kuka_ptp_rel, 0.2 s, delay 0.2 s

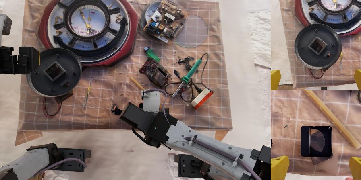R joints 63 85 49 -42 20 57, 179 -53 70, 39 3 -92, 7 -100 0, 75. L joints 12 77 99 -84 7 12, 274 319 320, 48 -1 -88, -2 -100 0, 94. Camera 61 -11 814, 26 1 -96, 5 -100 0

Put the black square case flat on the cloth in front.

R: PTP_REL {A1 0.03, A2 -0.12, A3 0.02, A4 -0.15, A5 -0.02, A6 0.03}
R: GRIP(74.1)
